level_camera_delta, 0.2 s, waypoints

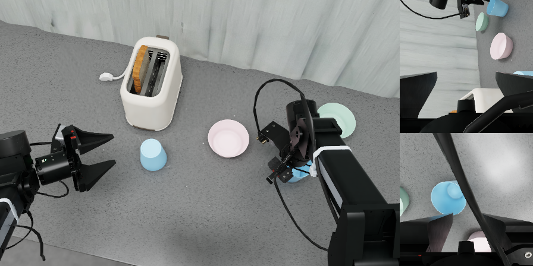R 240 862 307, 5 99 11, -77 10 -63, 43. L -177 732 288, 88 24 42, -10 94 -33, 81. Camera 991, 2 91 41, 100 -2 0

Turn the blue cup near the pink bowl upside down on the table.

R510504496497500497499 L500500500500500500501
